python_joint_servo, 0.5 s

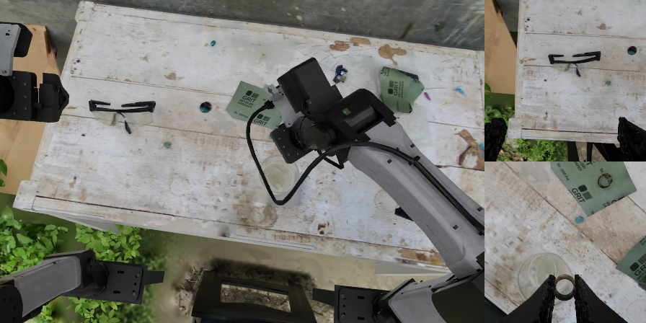R joints 39 99 86 -59 -1 0, 304 -65 156, 24 21 -95, 62 -78 -2, 18. L joints 12 78 99 -84 6 10, 275 355 302, 45 0 -89, 1 -100 0, 94. Camera 41 9 806, 30 2 -95, 10 -99 1
right.servo_j([0.675, 1.721, 1.508, -1.027, -0.011, -0.007])
right.gripper.move(0.018)
left.servo_j([0.216, 1.358, 1.720, -1.473, 0.097, 0.171])
left.gripper.move(0.094)

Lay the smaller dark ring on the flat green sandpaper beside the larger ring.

right.servo_j([0.661, 2.359, 2.325, -1.183, -0.002, -0.011])
right.gripper.move(0.016)
